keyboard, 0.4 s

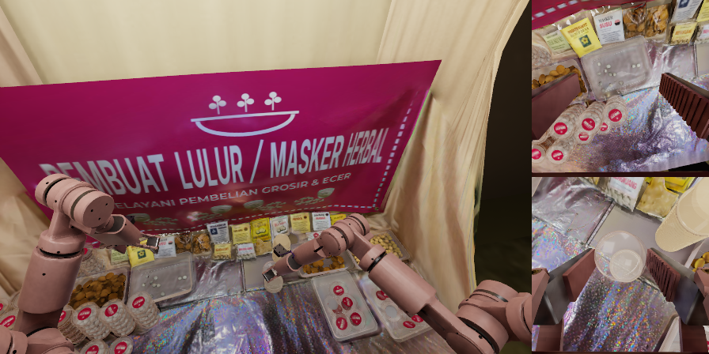R 24 724 430, -35 88 33, 75 5 66, 56. L -340 595 409, 1 95 31, 100 -1 -1, 81. Base. Camera 833, 0 63 77, 100 0 0

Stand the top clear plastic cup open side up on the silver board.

R> d1 r56 s6 i2 e1 j15 x4 B 0 0 0.1
